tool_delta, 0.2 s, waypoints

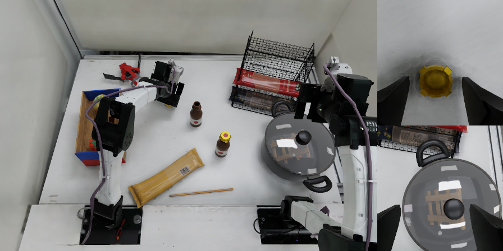R 373 642 424, 9 61 79, 99 -2 -10, 79. L -77 923 647, 24 82 52, 91 -1 -41, 62. Camera 951, 1 87 49, 100 -1 0

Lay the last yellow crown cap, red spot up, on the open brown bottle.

R500500500500500500501 L498500502501499500501
